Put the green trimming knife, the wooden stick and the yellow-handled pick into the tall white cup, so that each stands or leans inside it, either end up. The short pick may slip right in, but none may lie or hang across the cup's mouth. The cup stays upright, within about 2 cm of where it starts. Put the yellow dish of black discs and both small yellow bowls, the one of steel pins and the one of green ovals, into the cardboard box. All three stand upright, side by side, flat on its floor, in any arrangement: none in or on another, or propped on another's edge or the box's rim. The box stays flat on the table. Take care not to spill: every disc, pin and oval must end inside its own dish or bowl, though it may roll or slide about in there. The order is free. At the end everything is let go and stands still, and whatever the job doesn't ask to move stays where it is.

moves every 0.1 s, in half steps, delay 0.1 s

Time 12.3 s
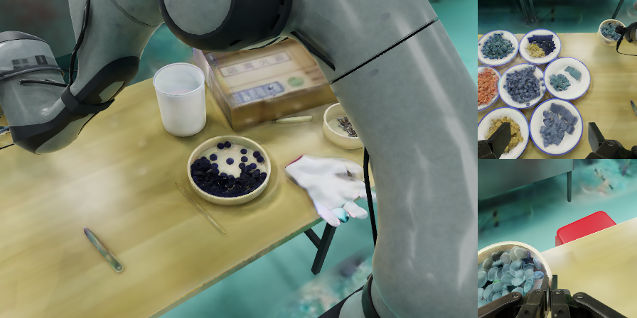C550 R384652408482577562598506521005e503551349 L371577282474588541584499554088e467532164

R587464530498514496495
R591464532497514498495
R598464539497516498495
R584466527497514498495
R587466530497514498495
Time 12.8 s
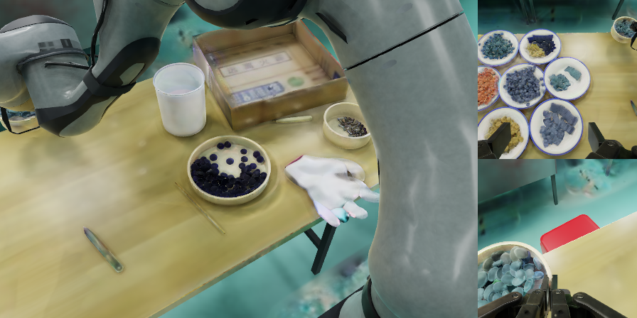C550 R395651416487577563599506513005e507546351 L371577282474588541584499554088e467532164

R590466529498516496495
R599464534498518496495
R582466524499514497495
R585464526498514499495
R588464528498514499495
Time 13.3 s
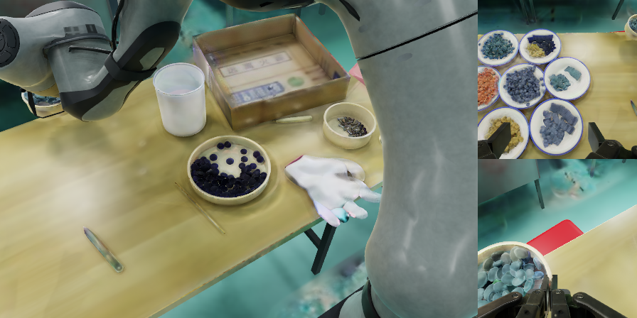C550 R408649425493577564600506504005e513541352 L371577282474588541584499554088e467532164

R599462534497516498495
R583464525497514498495
R586464524497514498495
R588464525497516498495
R596462530498518499495
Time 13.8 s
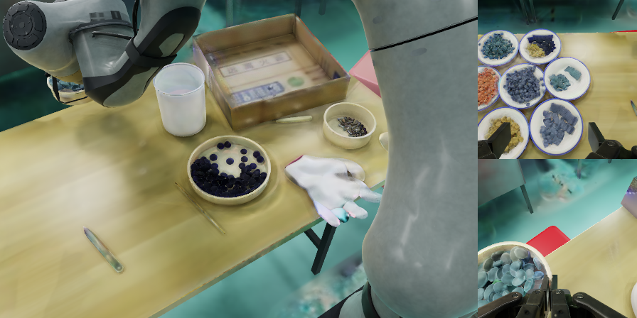C550 R420647434498577564600506497005e517537353 L371577282474588541584499554088e467532164

R581464521498514499495
R585462521498514499495
R590462522497516498495
R598462527497518498495
R580464518498514499495
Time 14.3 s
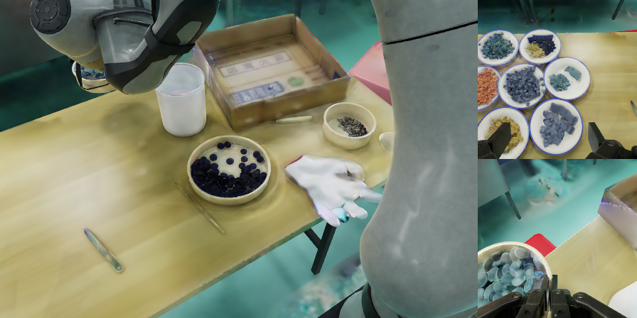C550 R431646441503577564599506489005e521534353 L371577282474588541584499554088e467532164

R582462519497514501495
R586462520497516501495
R598460524497518501495
R581462514498514499495
R583462513498514499495
